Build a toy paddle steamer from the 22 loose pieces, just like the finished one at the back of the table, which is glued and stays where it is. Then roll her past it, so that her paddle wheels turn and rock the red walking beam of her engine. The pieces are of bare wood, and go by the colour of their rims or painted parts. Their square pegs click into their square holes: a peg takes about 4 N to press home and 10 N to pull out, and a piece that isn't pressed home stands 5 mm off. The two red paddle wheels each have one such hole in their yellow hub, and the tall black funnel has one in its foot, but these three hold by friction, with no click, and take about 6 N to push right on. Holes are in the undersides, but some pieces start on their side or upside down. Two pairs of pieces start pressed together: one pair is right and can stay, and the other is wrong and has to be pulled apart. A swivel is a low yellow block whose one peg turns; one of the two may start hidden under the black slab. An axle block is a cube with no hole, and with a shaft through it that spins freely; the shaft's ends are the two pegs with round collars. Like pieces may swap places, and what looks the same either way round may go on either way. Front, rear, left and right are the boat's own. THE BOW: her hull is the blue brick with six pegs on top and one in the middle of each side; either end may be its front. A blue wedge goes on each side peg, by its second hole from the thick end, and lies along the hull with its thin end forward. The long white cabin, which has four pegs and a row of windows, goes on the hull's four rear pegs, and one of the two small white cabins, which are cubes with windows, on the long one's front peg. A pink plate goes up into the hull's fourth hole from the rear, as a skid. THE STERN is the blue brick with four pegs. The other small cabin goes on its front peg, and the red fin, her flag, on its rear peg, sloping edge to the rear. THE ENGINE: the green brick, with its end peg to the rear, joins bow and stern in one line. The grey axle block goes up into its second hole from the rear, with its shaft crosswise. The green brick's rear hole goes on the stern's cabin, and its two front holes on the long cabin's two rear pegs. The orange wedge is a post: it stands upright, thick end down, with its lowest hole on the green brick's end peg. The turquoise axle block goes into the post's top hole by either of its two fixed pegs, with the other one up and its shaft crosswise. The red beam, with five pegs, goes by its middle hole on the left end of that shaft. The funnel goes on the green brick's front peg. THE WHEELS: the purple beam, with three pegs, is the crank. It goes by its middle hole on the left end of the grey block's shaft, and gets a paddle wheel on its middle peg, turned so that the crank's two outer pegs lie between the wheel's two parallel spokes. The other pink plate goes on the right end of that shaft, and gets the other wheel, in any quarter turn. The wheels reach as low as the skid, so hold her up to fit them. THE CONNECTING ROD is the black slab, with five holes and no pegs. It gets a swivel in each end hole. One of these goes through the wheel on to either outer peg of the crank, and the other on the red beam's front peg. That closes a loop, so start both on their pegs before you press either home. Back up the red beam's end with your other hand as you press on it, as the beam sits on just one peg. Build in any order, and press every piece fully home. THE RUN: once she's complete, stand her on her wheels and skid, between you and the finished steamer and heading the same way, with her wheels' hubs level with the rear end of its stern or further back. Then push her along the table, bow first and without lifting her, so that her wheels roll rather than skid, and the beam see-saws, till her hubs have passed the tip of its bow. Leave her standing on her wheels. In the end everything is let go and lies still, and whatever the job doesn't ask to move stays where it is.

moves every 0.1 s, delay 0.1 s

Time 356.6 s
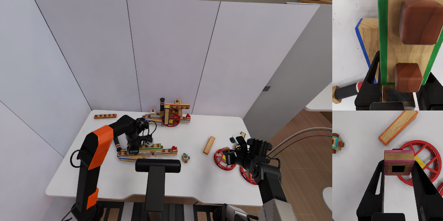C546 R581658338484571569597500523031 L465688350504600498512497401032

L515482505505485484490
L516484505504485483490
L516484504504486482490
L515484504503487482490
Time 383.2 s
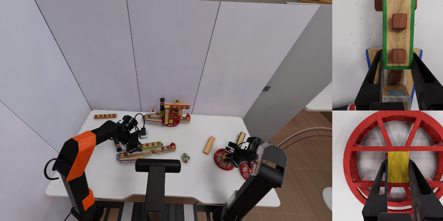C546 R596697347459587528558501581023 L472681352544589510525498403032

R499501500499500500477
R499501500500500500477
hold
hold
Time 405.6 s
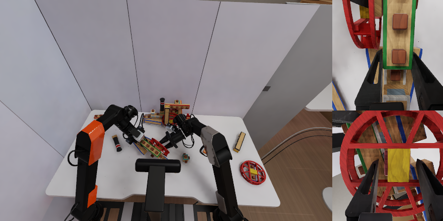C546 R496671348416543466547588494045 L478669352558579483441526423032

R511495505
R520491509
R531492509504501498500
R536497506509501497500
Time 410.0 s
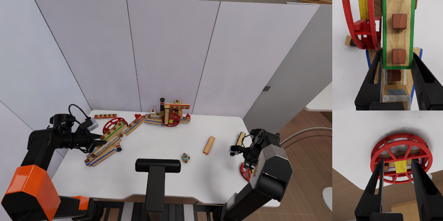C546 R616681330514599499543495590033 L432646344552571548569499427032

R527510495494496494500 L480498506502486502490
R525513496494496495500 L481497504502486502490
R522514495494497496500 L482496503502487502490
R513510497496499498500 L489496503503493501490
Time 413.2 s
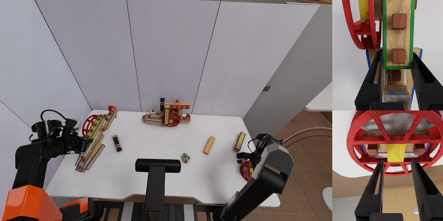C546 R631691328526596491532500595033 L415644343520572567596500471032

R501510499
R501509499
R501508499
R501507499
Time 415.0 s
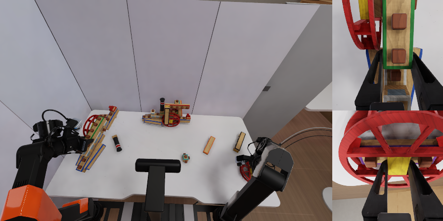C546 R631696326523597490532502595024 L417645344523572565595499468032

R472480504508499492490 L529517497493511498490
R468484502508497493490 L523513499495509499490
R469486501510498493490 L523512498495509499490
R467488502511499492490 L522513498495509500490
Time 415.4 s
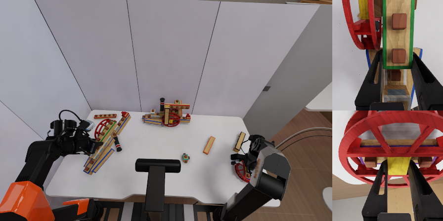C546 R621691327529596497532494595024 L427650343532576556590494457032

R462490501511498493490 L523514498495509500490
R476491501508498495490 L516510498496506500490
R476491501509498496490 L516510498496506500490
R471492502512500496490 L518512498495507500490
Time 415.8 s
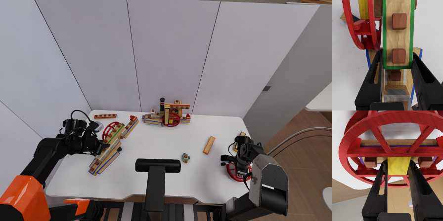C546 R609689328535594507531482593024 L434654343537579550586492450032

R462492503513497497490 L522514497494509500490
R476492502509498497490 L515511497496506500490
R476492502510497498490 L515511498496506501490
R470493501512499499490 L518511497496507501490
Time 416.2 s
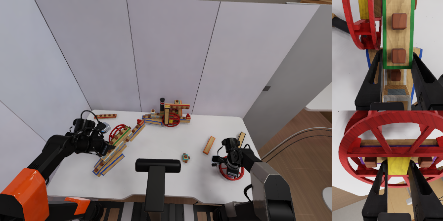C546 R597687329538590519531468590024 L441658342540581543581489443032

R461493502514497500490 L523514497495509501490
R476494502509497499490 L515511497496507501490
R475494502509497501490 L515511497495507501490
R470494502512499502490 L518512497495507501490
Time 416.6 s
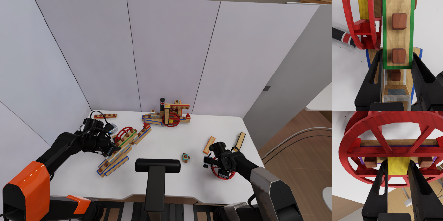C546 R586686330537588531529457586024 L447661342543583536576488437032

R462493502513497503490 L522514496494509502490
R476495501509497501490 L515510497496506502490
R475495501508497502490 L515511497496506502490
R469495502511499504490 L517511497496507502490
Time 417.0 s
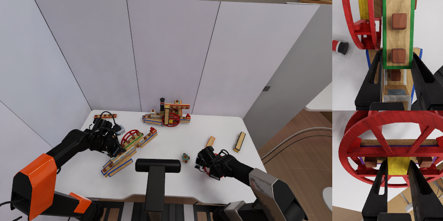C546 R575685330533584543531447579024 L453664342544585528571486431032

R462495502512497505490 L521513497495509502490
R461495503512497506490 L520513497495508502490
R460494504512497508490 L518513497496507502490
R462495503511497508490 L516511497497507502490
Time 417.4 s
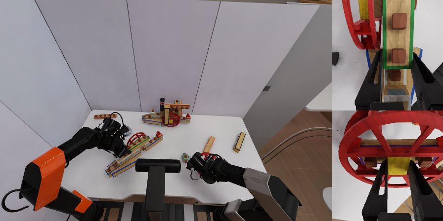C546 R559683331525578557536438569024 L461668341545587520564484425032

R463495503510497509490 L509507497497504502490
R461495503510497510490 L503504497498502501490
R465494503510497510490 L499502497
R465495502509497510490 L499502496
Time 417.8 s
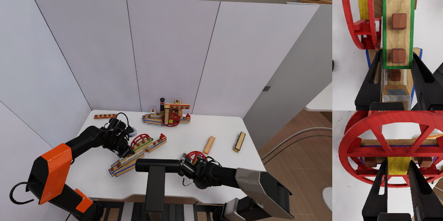C546 R547682332514573566541435563024 L463670341545587517562483423032

R463495502509498512490 L499502496
R467496501508498511490 L499502496
R466495502507498512490 L499501496
R464494502507498513490 L499501497
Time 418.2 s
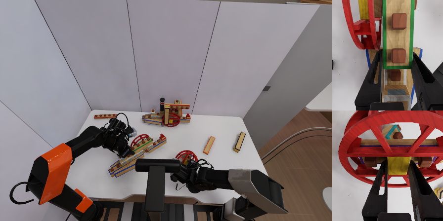C546 R532680332500567574551436558024 L463670341545588517562483423032

R469495501506498511490
R469496501505497512490
R465495502505497515490
R471495501504498513490
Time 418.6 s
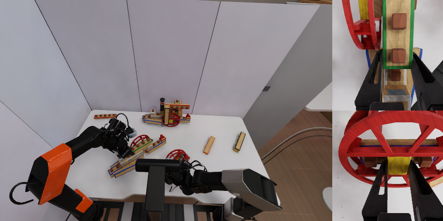C546 R519679333486560579560442555024 L463670340545588516562483423032

R470496500503498513490
R466495500503497515490
R471496500502497512490
R471496501501497513490
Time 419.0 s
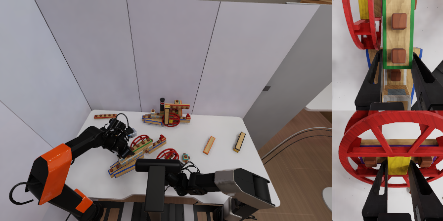C546 R508677334474555580567450556024 L463670340545588516561483423032

R467496501500497516490
R474496501501498512490
R477497501500498510490
R477497501499498511490
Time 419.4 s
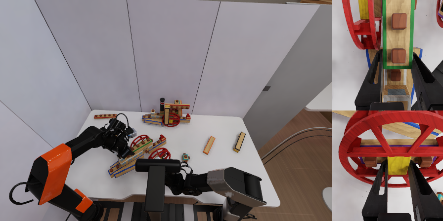C546 R498677334462550578571462559024 L463670340545588516561483423032

R477496502500498511490
R484496502500499507490
R488497504500500505490
R490497505500500504490
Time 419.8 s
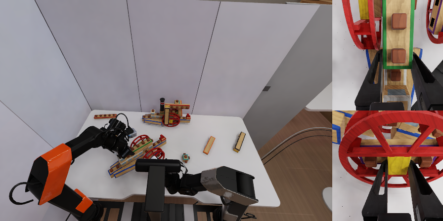C546 R490677334454546576573471562024 L463670340545588516561483423032

R490497505500500504490
R492496505500500504490
R493496505501500504490
R494495506501501503490
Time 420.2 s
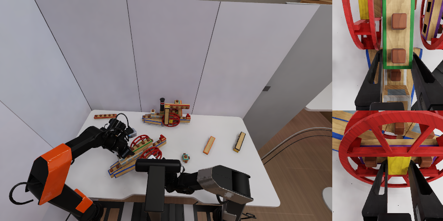C546 R487677335452545575573473563024 L463670340545588516561483423032

R494495506
R495495505
R497495504
R498494503
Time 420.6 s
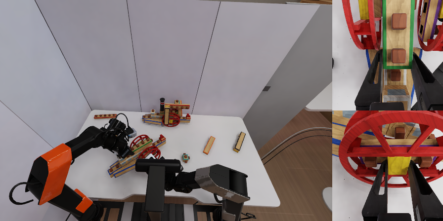C546 R485677337452545575574474562024 L462670341544588517562484423032

R499494503501501503490 L502499499
R499494503501501503490 L502499499
R499494503501501503490 L502499499
R499494502 L502499499
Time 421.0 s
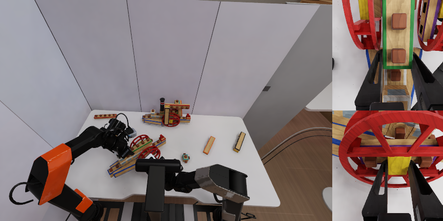C546 R485677337452545575573474563024 L462670341544588517561484423032

R499495502
R499495501
R499496501
R499496501
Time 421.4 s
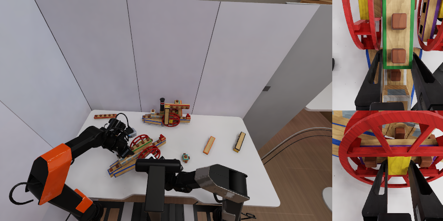C546 R485677337452545575574474562024 L462670341544588517562484423032

R498496501
R499496501
R499496501
R498496501
R498497501
R499497501
R499496501
R498496503
R497496504501500503490
R496495506501500504490
R496495507501500505490 L502501498
R496494508502500505490 L502501497
R496493508502500505490 L503500497
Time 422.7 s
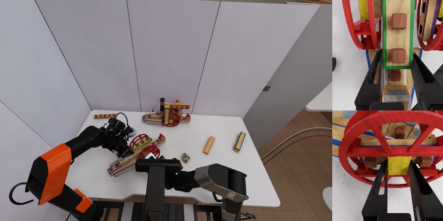C546 R485677338450543575573475563024 L462670342544588518562485423032

R496493506501501505490 L504501495
R497493504501501504490 L504501495
R498493504501501504490 L504501494498502499490
R498493504501501504490 L504501494498502499490
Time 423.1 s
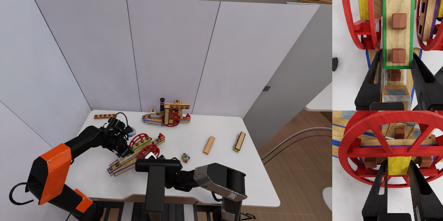C546 R484677339449542575573476564024 L462670342543588519563486424032

R498493504501501503490 L504501494498502499490
R498493503501501503490 L504501494498502499490
R498493503501501503490 L504501494498502499490
R498493503501501503490 L504501494498502499490
R498493503501501503490 L504501494498502499490
R498493503501501503490 L504501494498502499490
R498493503501501503490 L504501494498502499490
R498493503501501503490 L504501494498502499490
R498493503501501503490 L504501494498502499490
R497492506501501504490 L504501494498502499490
R495491508502501504490 L504501494498502499490
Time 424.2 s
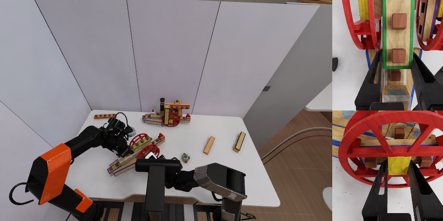C546 R484677339449542575573476564024 L462670342543588519563486424032

R494490510502502505490 L504501494498502499490
R494489511503502506490 L505501493498502499490
R495489510502502506490 L506501493498503498490
R496489507502502505490 L506501492497503498490
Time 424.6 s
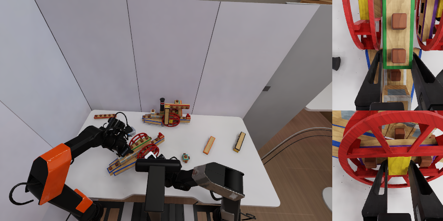C546 R483678341449541575573475563024 L461670343542588521564487424032

R496489505502502505490 L507501491497503498490
R496488505502501505490 L507501491497503498490
R496489506501501505490 L507502490496503498490
R496489506501501505490 L507501490496503498490
R495489507501502505490 L507501490497503498490
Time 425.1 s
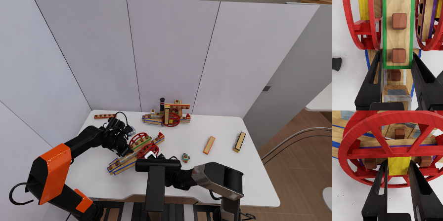C546 R483678341448541575573475564024 L461670343542588521564488424032

R494489508502502505490 L507502491497503498490
R494489509502502505490 L507502490496503498490
R494489509502502505490 L507502489496503498490
R495489508501502505490 L508501490496503497490
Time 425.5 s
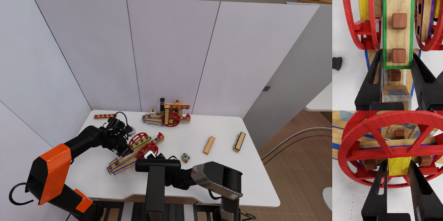C546 R482678342448541575573475564024 L461670343542588521564488424032

R495489507501502505490 L508502490496503497490
R497494503 L504502493498504500490
R497496501 L504503492499505500490
R497496500 L504502492498505500490
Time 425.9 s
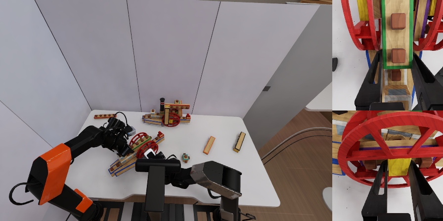C546 R482676344449539577576477561024 L462669343544588520565485425032

R497497500 L504503492498504500490
R497496500 L504502492498504500490
R497496500 L504502492498504500490
R497496500 L504503492498504500490
R497496500 L504503492498504500490
R497496500 L504503492498504500490
R497497500 L504502492498504500490
R497496500 L504502492498504500490
R498496500 L504503492498504500490
R499496500 L504503492498504500490
R500496500 L504503492498504500490
R501496500 L504503492498504500490
R501497500 L504503492498504500490
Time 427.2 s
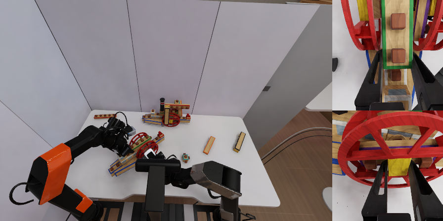C546 R482676344449538577576477561024 L462669343544588520565485425032

R500498500 L504503492498504500490
R500498500 L503503492499504500490
R500498500 L503503492499504500490
R500497501 L503502492499504500490
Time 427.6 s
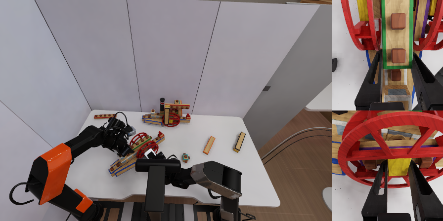C546 R482676344449538577576477561024 L462670343544588520564484425032

R500497501 L503502493498504500490
R500497501 L503502493498504500490
R500497501 L503502493499504500490
R499497501 L503502492499504500490
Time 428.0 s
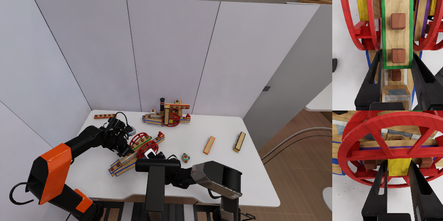C546 R482676344449538577576477561024 L462670343544587520564484425032

R499497501 L503502492498504500490
R499497500 L503502492498504500490
R500497500 L503502492498504500490
R499497500 L503502492498504500490
R500497501 L503502492498504500490
R501497501 L503502492498504500490
R502497501 L503502492498504500490
R503497501 L503502492499504500490
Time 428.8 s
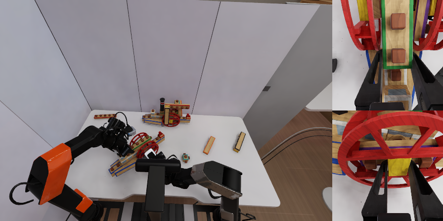C546 R482676344449538577575478562024 L462670343544587520564484425032

R503497501 L502502492499504501490
R502497502 L502502493499504501490
R502497502 L502502493499503501490
R502497502 L502502493498503501490
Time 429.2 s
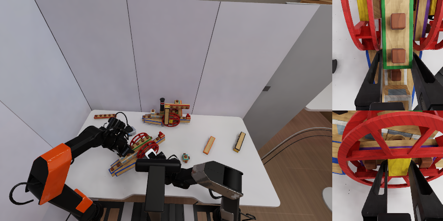C546 R483676343448538576575478562024 L462670343545587520563484424032

R501497502 L502502493498503501490
R501497502 L502502493498503500490
R501498502 L502503493498503500490
R501498502 L501503493498503500490
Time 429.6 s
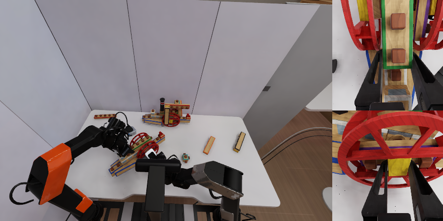C546 R483675343448538576575478562024 L462669343545587519563484424032

R501498502 L502503493498503500490
R501498502 L502503493498502500490
R501497502 L502503493
R501497502 L502503493498502501490
R501497502 L502502493498503501490
R501497502 L501502494498503501490
R501497502 L501502494499503500490
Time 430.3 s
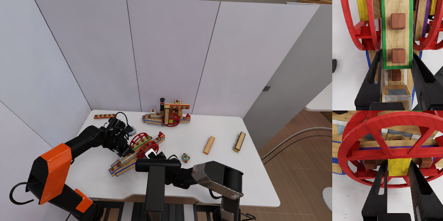C546 R483675343448538576575478562024 L463669343544588519564484424032

R501498502 L501503493
R501497502 L501503493
R501497502 L501502494498502500490
R501497502 L501502494498502501490
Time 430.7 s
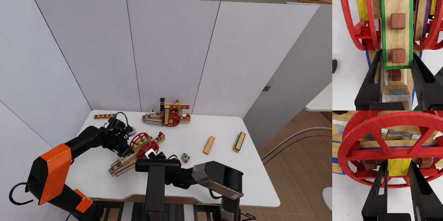C546 R483676343448539576575478562024 L463670343545587520563485424032

R501497502 L501502493498502501490
R501497502502500499490 L501502494498502500490
R502497501503500498490 L501502494498502500490
R502497501503500498490 L501502494498502500490
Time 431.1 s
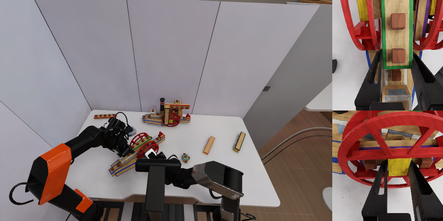C546 R483675343448538576574476562024 L463669343545587519563485424032

R502497501503500498490 L501502494498502501490
R502497500503500498490 L501503494
R502497500503500498490 L501503494
R502497500 L501503494
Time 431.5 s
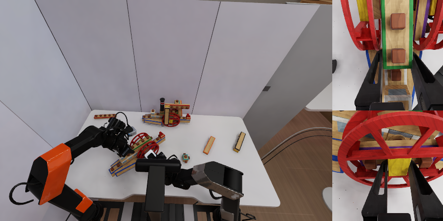C546 R483675343449537577573472562024 L463669342545587519563484424032

R501498501 L500503494
R501497501 L500503495
R501497501 L501503495
R501497502 L501503495
R501497502 L500503495
R501497502 L500503496
R501497502 L500503496
R501497502 L500503495
R501497502 L500503495
R501497502 L500503496
R501497502 L500503496
R501497502 L500503495
R503496499 L500503495
R505496497 L500503495
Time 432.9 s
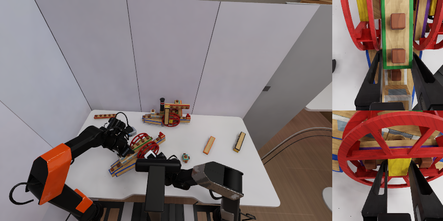C546 R483675343449538577573471562024 L463669342545587519563484424032

R505496497 L500502496
R503495499502500499490 L499502499
R503495500504500497490 L496502503
R503495501505500496490 L496502503
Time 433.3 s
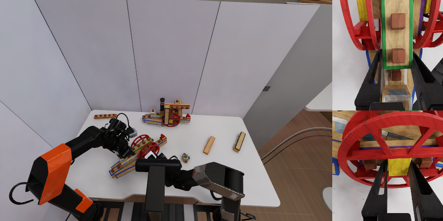C546 R484676342449538577572469563024 L464670340546587516561482422032

R502495501506500495490 L497501503
R502495501504501497490 L497501503
R502495500 L497502502
R502495500 L498502502
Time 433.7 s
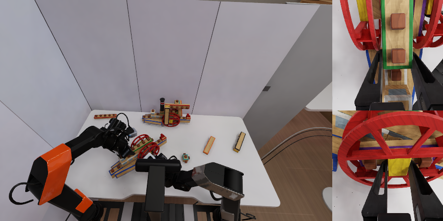C546 R484675342450537579569462562024 L464670340546587516561483423032

R502496500 L498501501
R502496500 L498501502
R502496500 L498501501
R502496500
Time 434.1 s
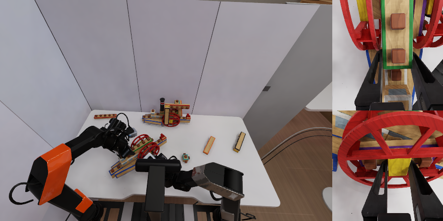C546 R484675342450536579569462561024 L464670340545588516561483423032

R502496501
R501496501
R501497501
R501498501
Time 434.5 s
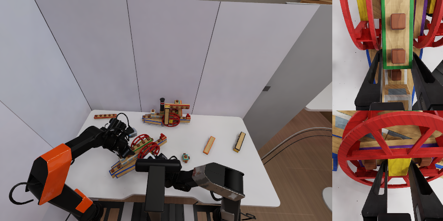C546 R485675342451536579569462561024 L464670340545588517561483423032

R500498500
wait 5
R500499500499501499490
L501501498499501499490
R499499500498501499490 L503501496
R499499500498501499490 L504501494499502499490
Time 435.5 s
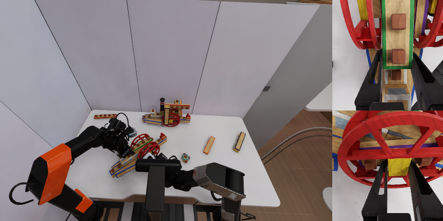C546 R485674342452538579570461561024 L463670341545588517561483423032

R499498500498501498490 L505501492498503498490
R499498500 L506500491498504498490
R499498501499502499490 L507500490498504498490
R499498501498502499490 L507501489497504498490
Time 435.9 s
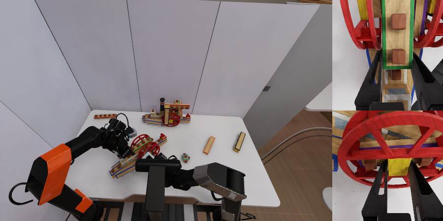C546 R485674342454540579569461561024 L464670340546587516561482423032

R499498501 L508501488497505497490
R497497504 L507501488497504497490
R496496506 L507500489497504498490
R495496508 L507500489497504498490
